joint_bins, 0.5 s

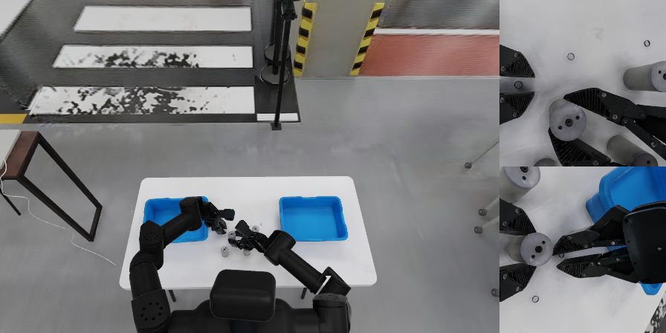R joints -25 -22 52 -92 -22 43 12, 461 53 33, 39 59 -71, 83 -56 0, 35. L joints -65 25 -96 -57 17 13 -53, 507 102 17, -5 -34 -94, -99 16 -1, 19. Camera -91 -1 1458, 56 -2 -83, -1 -100 1

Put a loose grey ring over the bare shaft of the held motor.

128 128 128 128 128 128 128 66 128 128 128 127 128 128 128 14
